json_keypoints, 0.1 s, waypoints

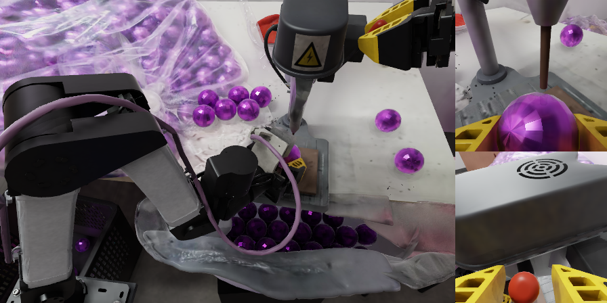R 309 -129 315, 32 87 -36, 92 -37 -8, 35. L 293 -42 62, 77 -59 -23, -61 -79 0, 50. Camera -77 1 550, 60 12 -79, 12 -99 -5
{"right": {"points": [270.4, -233.7, 358.3, 283.7, -118.6, 316.7, 334.6, -139.2, 312.4]}, "left": {"points": [200.9, 29.2, 89.3, 271.8, -70.0, 61.6, 314.8, -14.4, 61.8]}}

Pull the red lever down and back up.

{"right": {"points": [267.8, -232.4, 364.8, 283.7, -117.3, 324.2, 334.2, -138.1, 322.0]}, "left": {"points": [199.9, 28.2, 88.4, 273.3, -68.5, 61.6, 312.6, -17.2, 62.0]}}
